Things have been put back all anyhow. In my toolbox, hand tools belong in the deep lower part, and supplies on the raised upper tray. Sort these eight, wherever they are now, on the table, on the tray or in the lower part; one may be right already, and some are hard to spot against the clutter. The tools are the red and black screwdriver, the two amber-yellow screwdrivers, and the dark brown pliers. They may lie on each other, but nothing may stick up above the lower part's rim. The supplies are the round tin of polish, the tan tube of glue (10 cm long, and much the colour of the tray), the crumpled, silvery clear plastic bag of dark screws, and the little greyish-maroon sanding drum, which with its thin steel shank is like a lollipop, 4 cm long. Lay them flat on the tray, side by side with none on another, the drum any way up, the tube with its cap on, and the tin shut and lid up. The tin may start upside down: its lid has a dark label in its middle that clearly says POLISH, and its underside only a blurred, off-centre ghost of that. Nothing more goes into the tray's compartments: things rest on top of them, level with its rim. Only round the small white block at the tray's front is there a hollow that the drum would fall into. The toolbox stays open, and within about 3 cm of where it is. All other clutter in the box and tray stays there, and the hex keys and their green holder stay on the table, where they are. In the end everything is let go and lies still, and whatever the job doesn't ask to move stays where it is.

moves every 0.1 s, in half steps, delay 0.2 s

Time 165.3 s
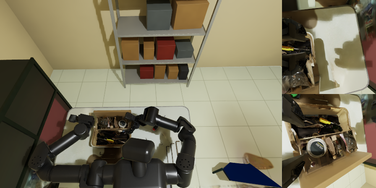C556 R463806375440578515525501597074e572754339 L390788361479598503516501599031e362716287

R547522465500528500500
R547522463498528500494
R549524462498528500500
R551522466498530500495e546522451
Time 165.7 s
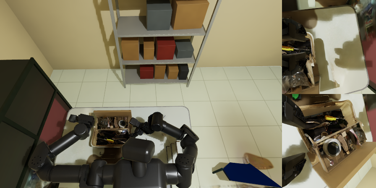C556 R473811368445579526544501590067e578765328 L390788361479598503516501599031e362716287

R547524461498528500500e550512452
R549526464498528498494
R547526457498528500500
R549524462498528500494
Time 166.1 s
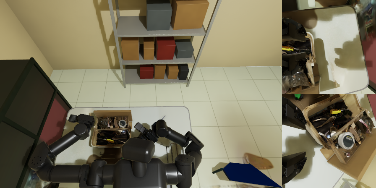C556 R484815361453580537562501578062e586771317 L390788361479598503516501599031e362716287

R547524459498528500500
R547524459498528500494
R549524458498528500500
R549524460498528500494
